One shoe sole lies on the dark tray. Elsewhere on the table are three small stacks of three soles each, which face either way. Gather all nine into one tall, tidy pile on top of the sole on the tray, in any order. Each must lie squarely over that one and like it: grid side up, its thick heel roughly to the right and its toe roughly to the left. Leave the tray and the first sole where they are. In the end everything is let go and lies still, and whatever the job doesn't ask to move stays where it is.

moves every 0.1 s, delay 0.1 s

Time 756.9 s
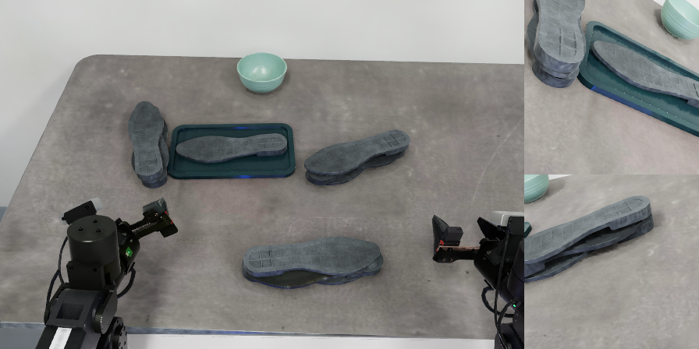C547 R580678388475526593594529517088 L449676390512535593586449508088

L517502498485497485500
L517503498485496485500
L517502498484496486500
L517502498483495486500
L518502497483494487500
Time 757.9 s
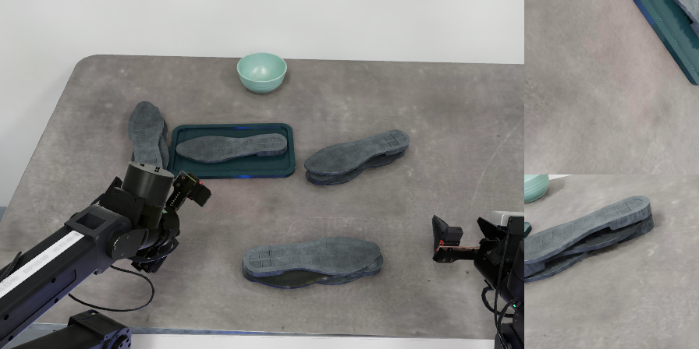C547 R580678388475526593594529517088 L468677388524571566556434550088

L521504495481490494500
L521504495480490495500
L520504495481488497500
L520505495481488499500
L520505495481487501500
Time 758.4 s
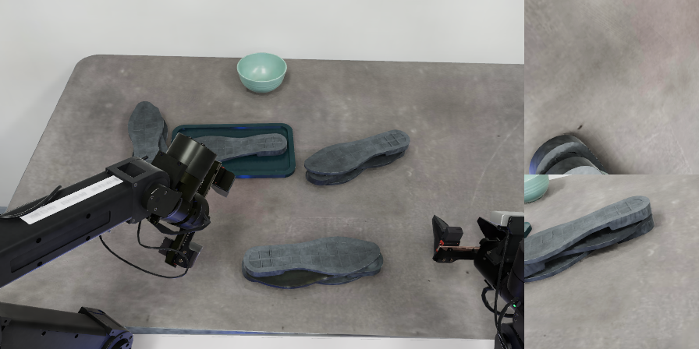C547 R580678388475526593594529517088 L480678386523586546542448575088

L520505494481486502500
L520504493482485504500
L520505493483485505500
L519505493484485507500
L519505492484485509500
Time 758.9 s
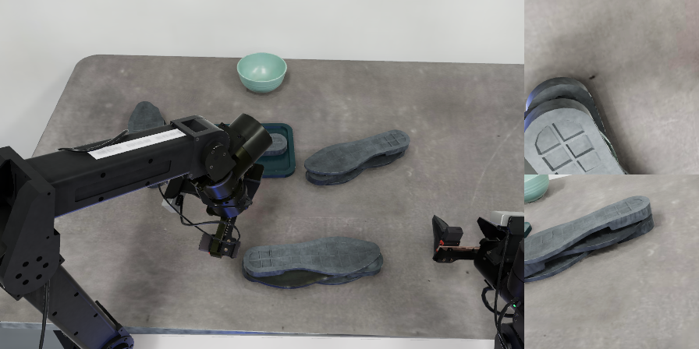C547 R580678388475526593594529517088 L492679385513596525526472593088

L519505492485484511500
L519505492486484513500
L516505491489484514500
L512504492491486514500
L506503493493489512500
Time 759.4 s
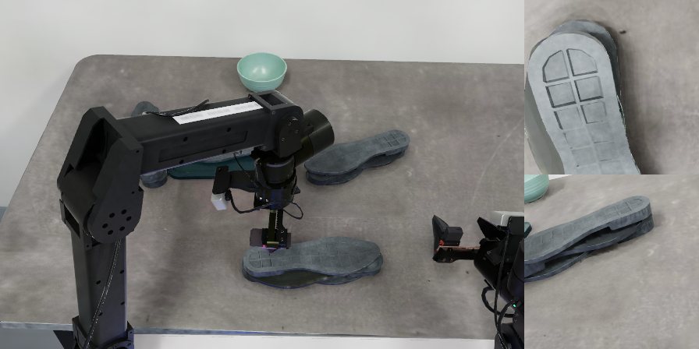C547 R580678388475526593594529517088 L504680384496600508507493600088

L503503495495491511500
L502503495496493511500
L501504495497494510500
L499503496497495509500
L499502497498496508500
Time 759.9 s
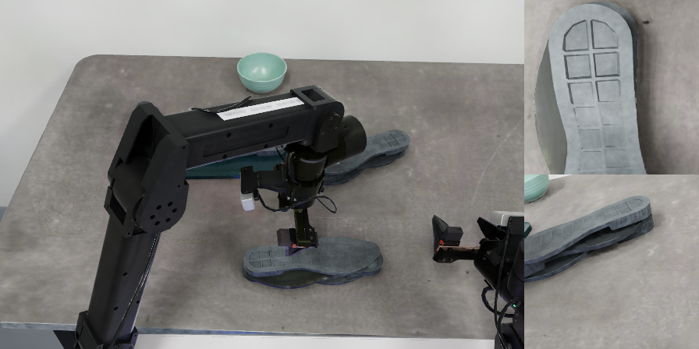C547 R580678388475526593594529517088 L509681383485599501495498600088

L500503496498496509500
L498503496498497508500
L496503496497497507500
L496502497498497506500
L495503497498498505500
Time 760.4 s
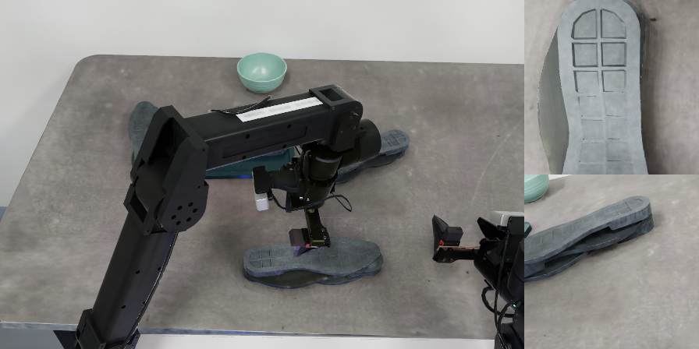C547 R580678388475526593594529517088 L512681383479598499490498599088

L494503497498500505500
L494503497498500505500
L494503497498500504500
L494503497498500504500
L494503498498500504500
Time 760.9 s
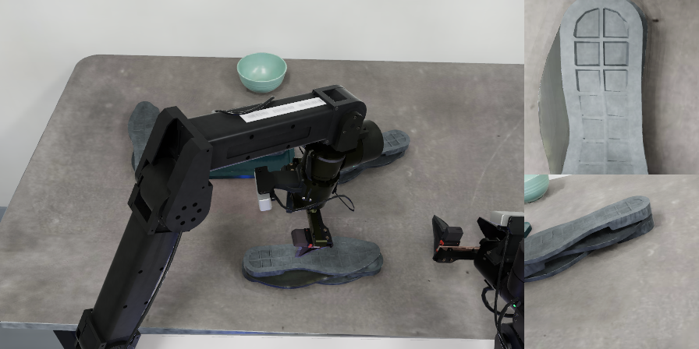C547 R580678388475526593594529517088 L512681382478597499489499599088

L495502498499500503500
L497501499
L498500500
hold
hold
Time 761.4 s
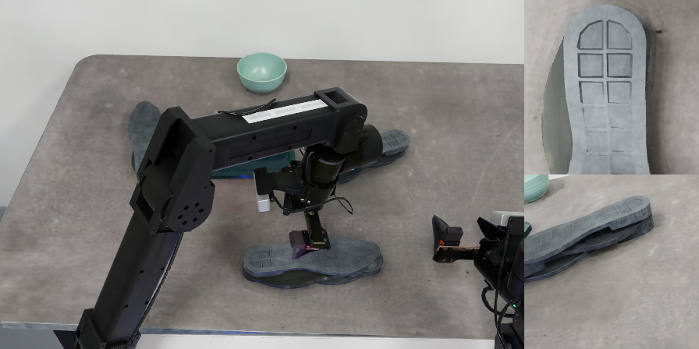C547 R580678388475526593594529517088 L511682382475597498489500599088

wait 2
L497508500
L495516499
L496523500
L496524502
L497520502
L499516502
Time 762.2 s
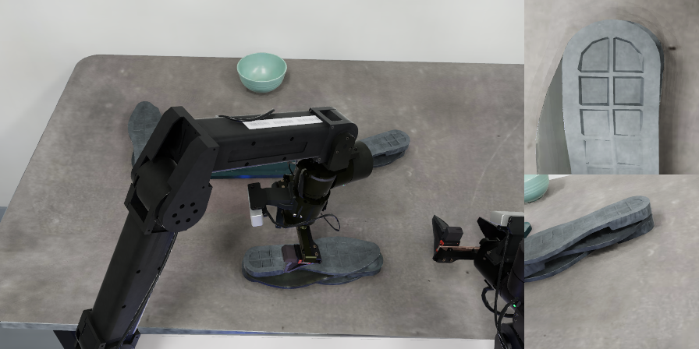C547 R580678388475526593594529517088 L507690381473596497489500599088

L499513502
L499511502
L500508502
L500507502
L499508501
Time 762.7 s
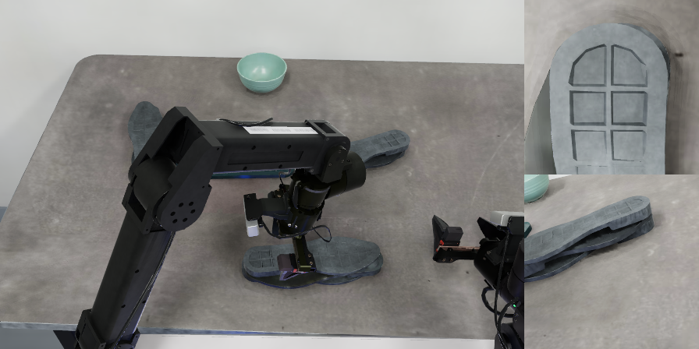C547 R580678388475526593594529517088 L506696381474597497489500599088

L499508501
L500506501
L501505502
L501503502
L501501501
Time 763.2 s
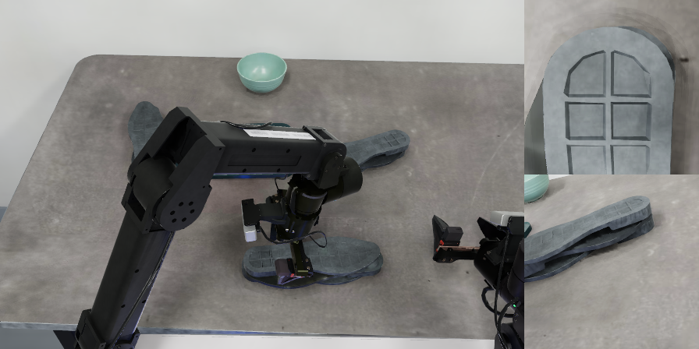C547 R580678388475526593594529517088 L505699381474597497489500599088

hold
hold
hold
L501500501500501500460
L500500501500501500460
L500500500500500500460
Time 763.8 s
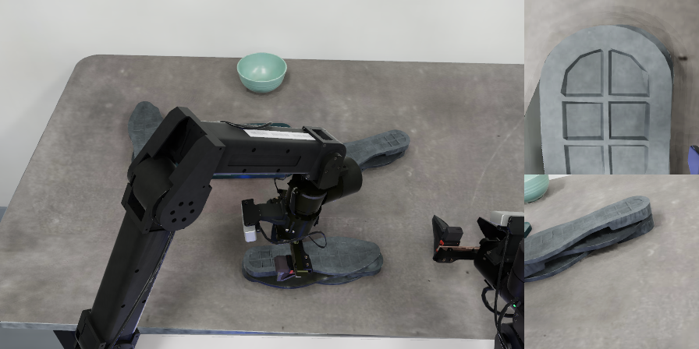C547 R580678388475526593594529517088 L506699381475597498489500599065

L500500500500500500460
L500500500499500500460
L500500500499500500460
L500500499500500500460
L500492499
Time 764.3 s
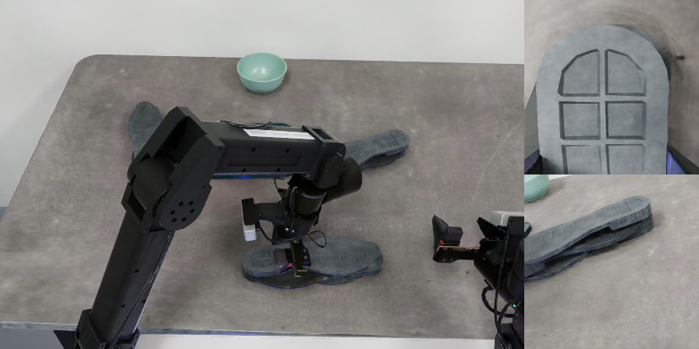C547 R580678388475526593594529517088 L506699381475597498490500599052

L500484500
L499469508498506499490
L497459515496512497490
L496471511496510498490
L496489502497506500460
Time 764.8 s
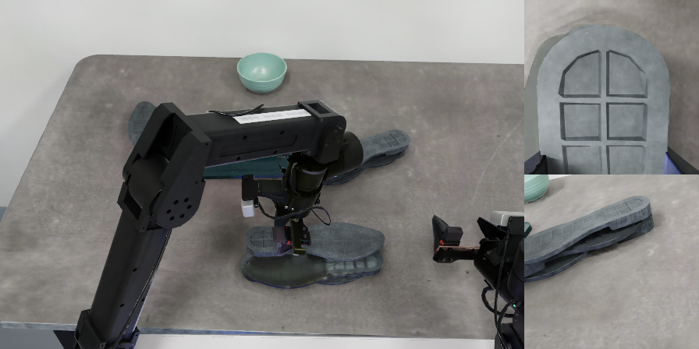C547 R580678388475526593594529517088 L506688385477597498497501600048

L499499497498503501460
L501500498499501500460
hold
hold
hold
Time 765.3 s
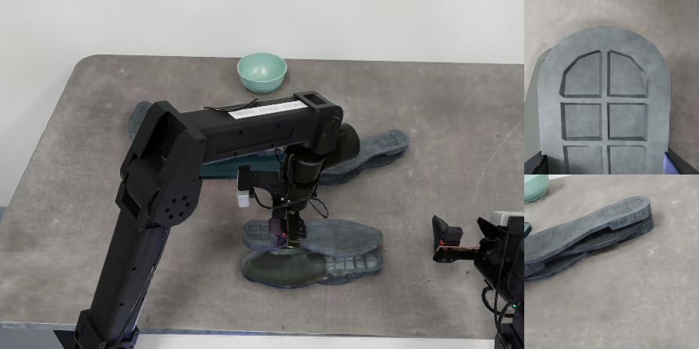C547 R580678388475526593594529517088 L505686385477597497500503600047

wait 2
L500501504499505499490
L501501508498510498490
L502501513497516496490
L502501517496519495490
L502501518496521494490
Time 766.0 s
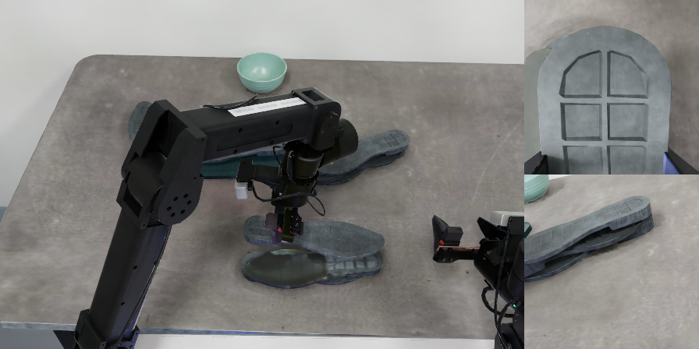C547 R580678388475526593594529517088 L505687388479598496514507599047

L502501517496522494490
L502499517497522494490
L502499517498522494490
L502498518498522495490
L502497518498522495490
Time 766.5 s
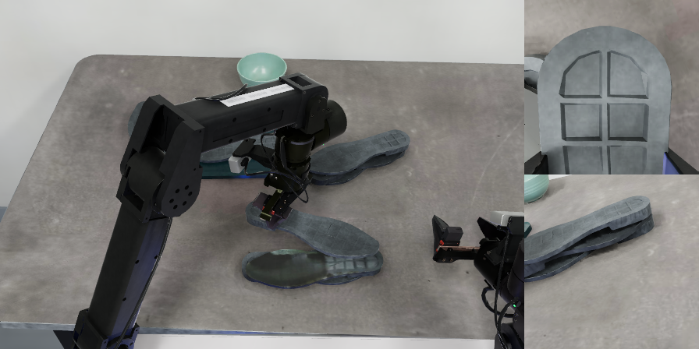C547 R580678388475526593594529517088 L506686395486599496546510588047

L500496517499522495490
L499494517499522494490
L500493517500522494490
L500493517500522494490
L500492517501523495490
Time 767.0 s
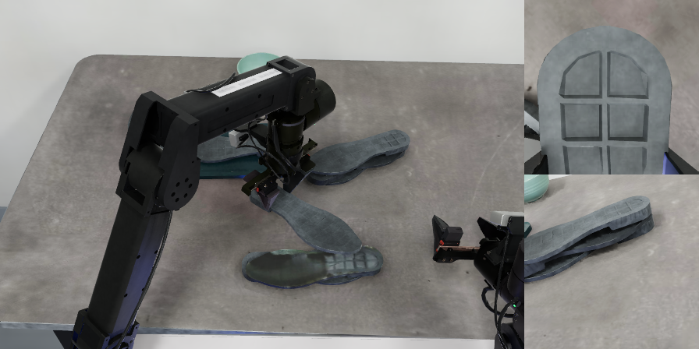C547 R580678388475526593594529517088 L505684403494600497573507568047

L499491517501523495490
L499490517502522495490
L498489517502522495490
L498488516503522495490
L498487516503522495490
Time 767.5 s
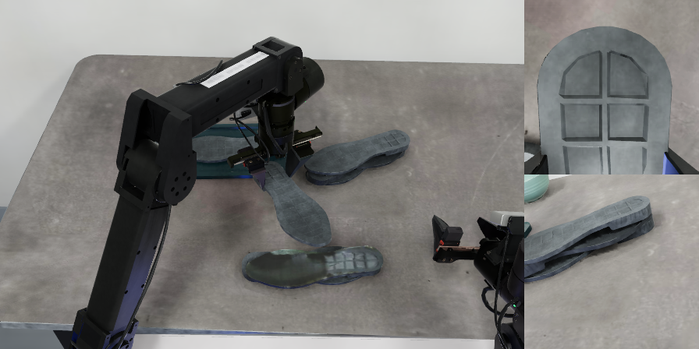C547 R580678388475526593594529517088 L504679410501600499592500539047

L498486516504522496490
L498486516504523496490
L498486516504523496490
L498486516505522496490
L498486516505522496490
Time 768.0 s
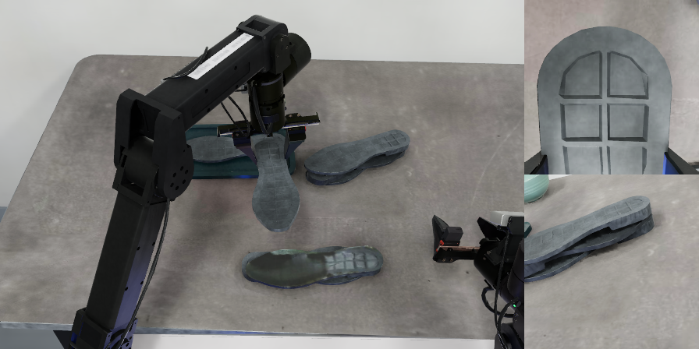C547 R580678388475526593594529517088 L502672417507600503600493505047

L498485516506522496490
L497487516506522497490
L498487516507522497490
L498489517507522497490
L498490517507522497490
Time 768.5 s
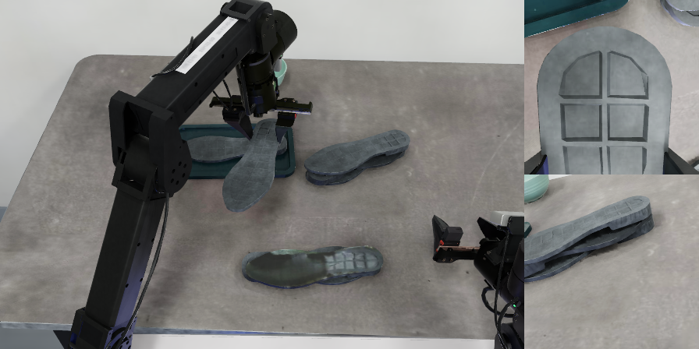C547 R580678388475526593594529517088 L500665423512599508595490471047

L498493518507522498490
L499495519507522498490
L500499519507522498490
L500501519508522498490
L501503521508522498490
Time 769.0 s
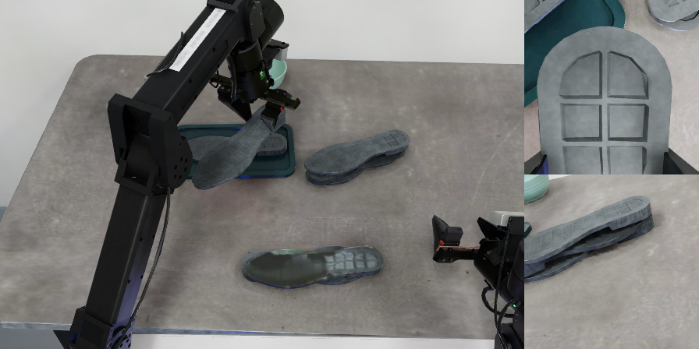C547 R580678388475526593594529517088 L498664430517598511580493441047

L502505524509522498490
L502511525509522499490
L502513526509522499490
L503518527509522499490
L502522527509521499490
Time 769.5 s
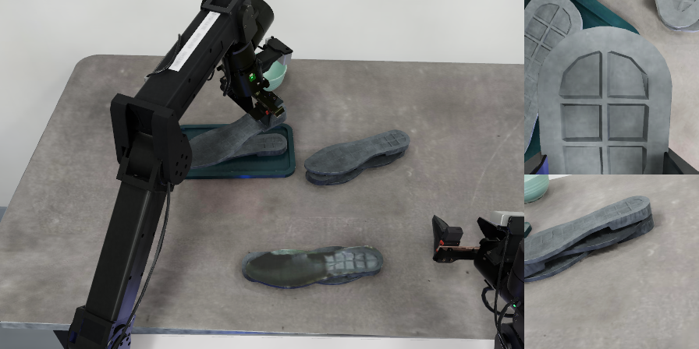C547 R580678388475526593594529517088 L497668438520597514559499419047

L503525528509520499490
L503527528509520499490
L503528527508519499490
L503528526508519499490
L503526524508516499490
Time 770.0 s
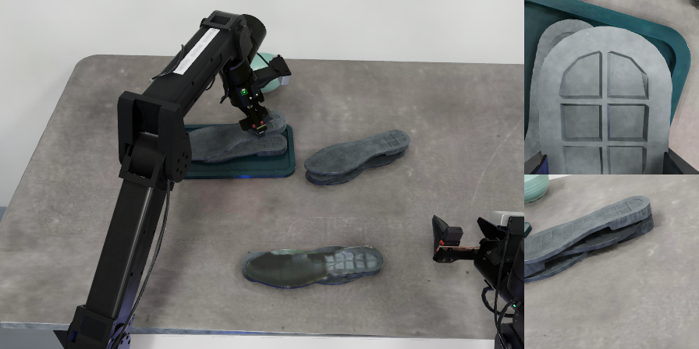C547 R580678388475526593594529517088 L495681448523596515531508405047

L504522521507514499490
L504517518506510499490
L504514515505507498490
L504510514504505498490
L505510512503504498490
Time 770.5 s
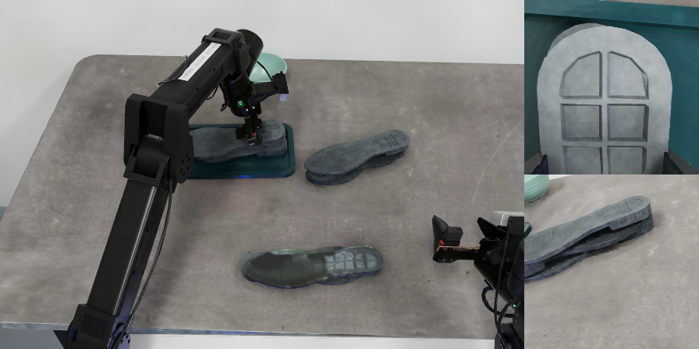C547 R580678388475526593594529517088 L495693455524596517511515402047

L504508509503503498490
L505506508503502497490
L505504509503501497490
L505504510502501497490
L504504508502501497490
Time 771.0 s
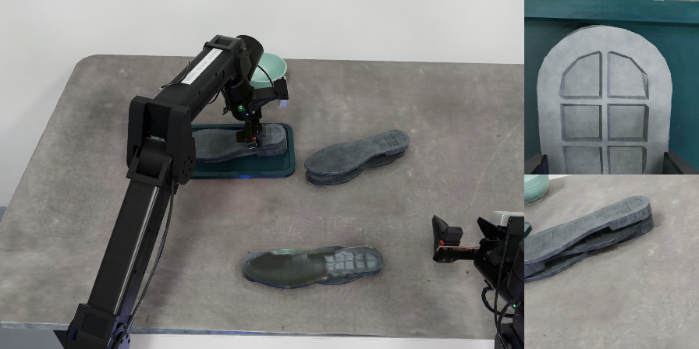C547 R580678388475526593594529517088 L496697458525595518508516402047

L503504505
L504502506
L504500506502500497490
L504499506
L504500506
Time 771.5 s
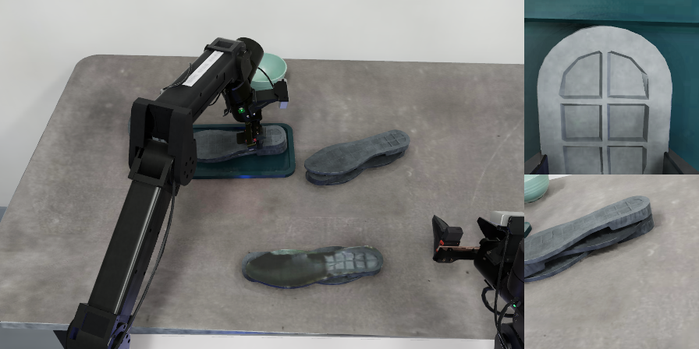C547 R580678388475526593594529517088 L496698458525595517507516402047

L504500506
L504500506
L504500505
L504499505
L504499503
L503499502
L502500500
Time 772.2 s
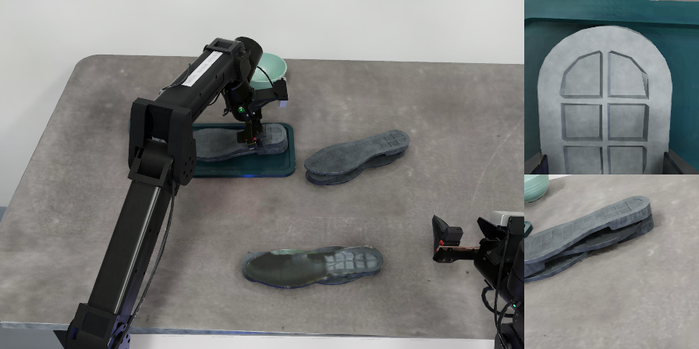C547 R580678388475526593594529517088 L496698460526595519508517402047

hold
hold
hold
hold
L500499499499500500518
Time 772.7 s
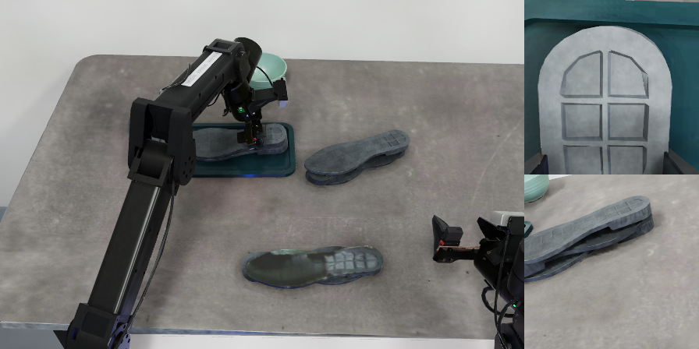C547 R580678388475526593594529517088 L496699460527594519508517402047

L500499500499500500518
L500500499499499501515
L496503498499499503500
L496503499499499503500
L497502499
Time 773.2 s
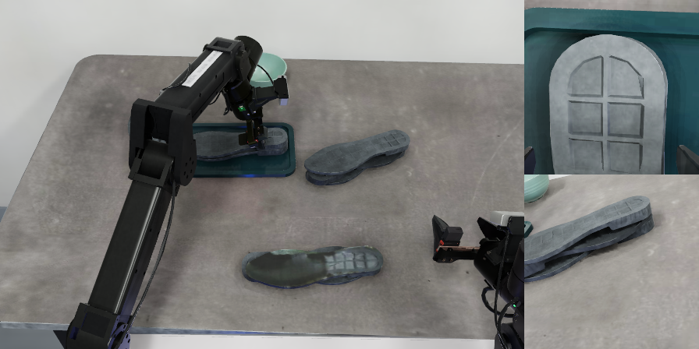C547 R580678388475526593594529517088 L497698460528594519508517402063

L498501500
L495489496500500501524
L492478492500500500524
L486460487501500500513
L483448485
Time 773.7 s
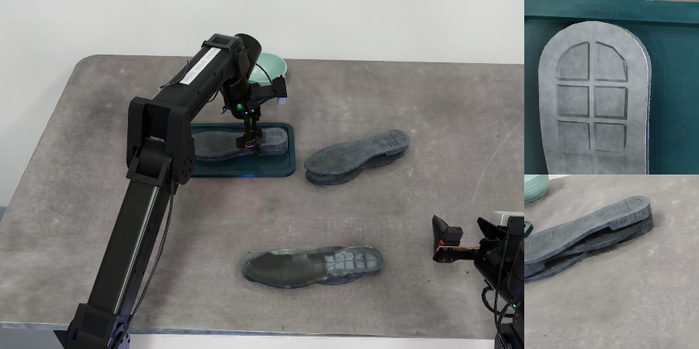C547 R580678388475526593594529517088 L495694457526595517508516402086

L487464490
L495486495
L500501497
L501501498
hold
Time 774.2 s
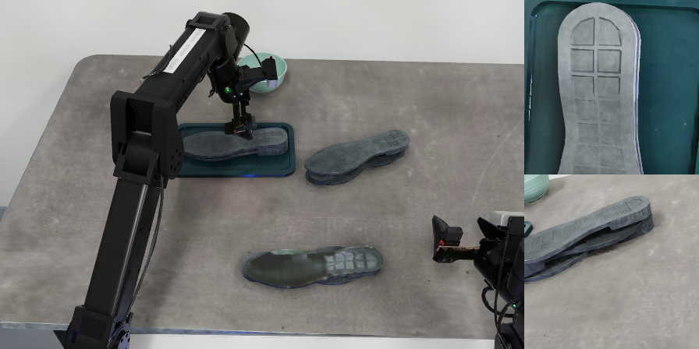C547 R580678388475526593594529517088 L491683455526595519509517402086

hold
hold
L505500492
L509501484499500499500
L515500477499500498500
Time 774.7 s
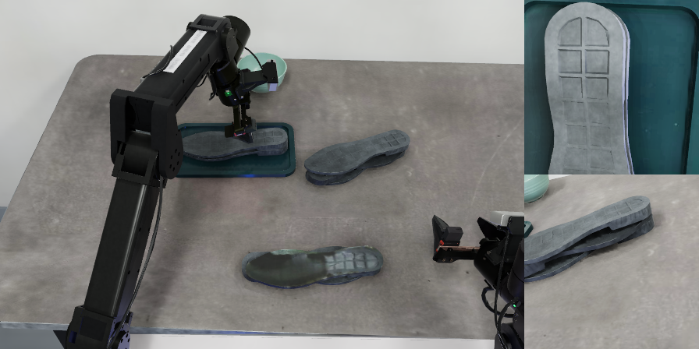C547 R580678388475526593594529517088 L491684452526595517508516402086

L517500473
L518501471500498497500
L518500472500498497500
L517500472499498498500
L517501471499498498500
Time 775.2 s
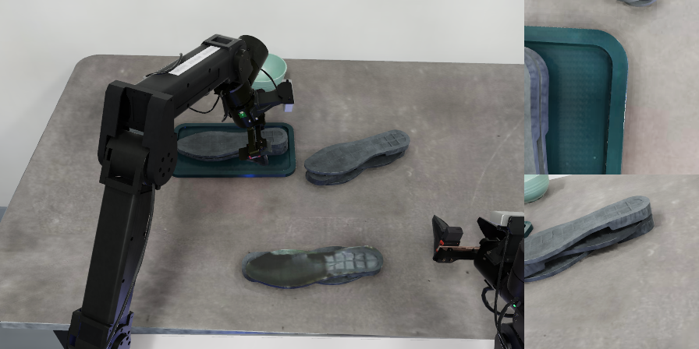C547 R580678388475526593594529517088 L499685437528595514507513401086

L517501470
L517501471499498498500
L517501472499498498500
L516502471499498498500
L516501471
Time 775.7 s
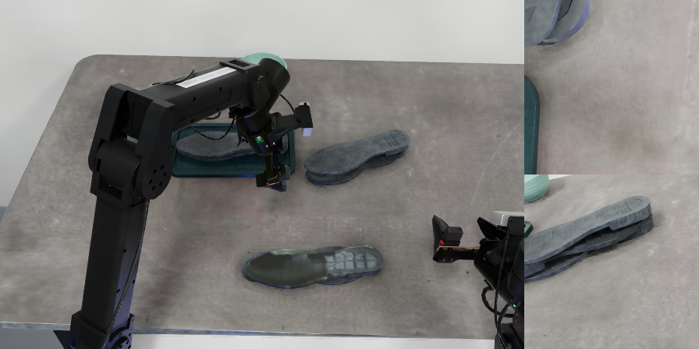C547 R580678388475526593594529517088 L507687421530595511508509401086

L517500471499498498500
L517501472499497499500
L516502471499497499500
L516502471499498499500
L516502472
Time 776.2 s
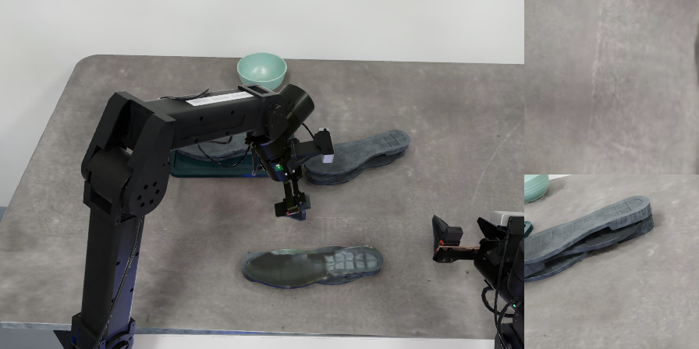C547 R580678388475526593594529517088 L516689405532595507508505400086

L516503473499497499500
L517504473499497499500
L518506474499497499500
L519508474
L519511479500497499500
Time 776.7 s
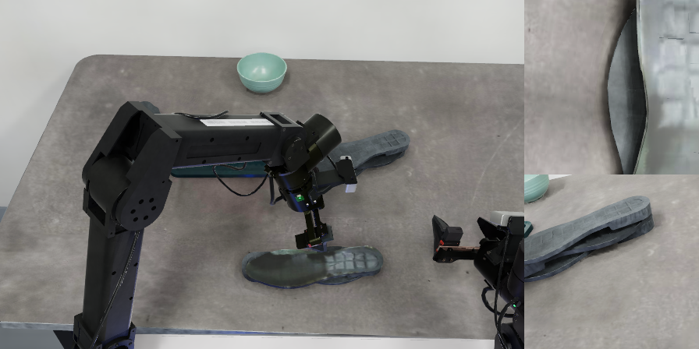C547 R580678388475526593594529517088 L524692390532595504509501400086

L517510484
L513509490
L510510494501498499500
L509510497
L508509498
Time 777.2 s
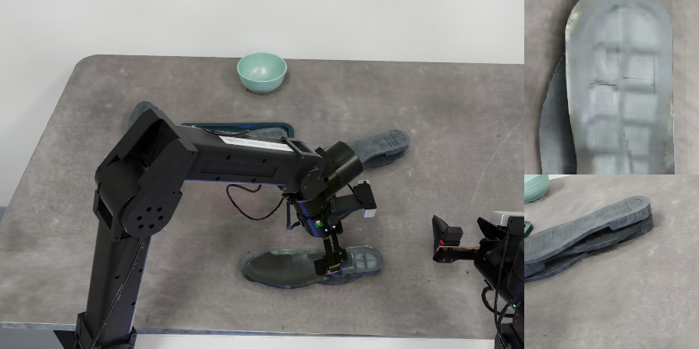C547 R580678388475526593594529517088 L531697382533594503510500400086

L506506499
L505505501
L504506503
L504506503
L503503503
